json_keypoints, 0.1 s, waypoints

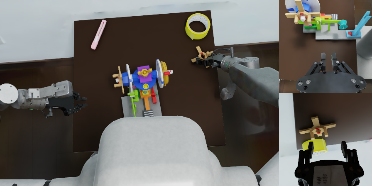R 500 -245 70, 49 34 -80, -31 93 20, 59. L 308 201 192, 9 -78 -62, -99 -12 0, 13. Camera 10 23 1291, 28 -1 -96, -3 -100 0
{"right": {"points": [440.6, -285.7, 166.5, 512.1, -281.7, 62.4, 487.1, -207.9, 78.4]}, "left": {"points": [296.6, 295.0, 266.0, 291.3, 199.2, 192.0, 324.2, 203.2, 192.0]}}

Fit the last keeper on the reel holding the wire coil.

{"right": {"points": [442.5, -289.6, 164.0, 518.4, -290.7, 62.8, 490.2, -216.6, 72.4]}, "left": {"points": [296.5, 293.9, 265.9, 291.1, 198.8, 190.9, 324.0, 202.8, 190.9]}}
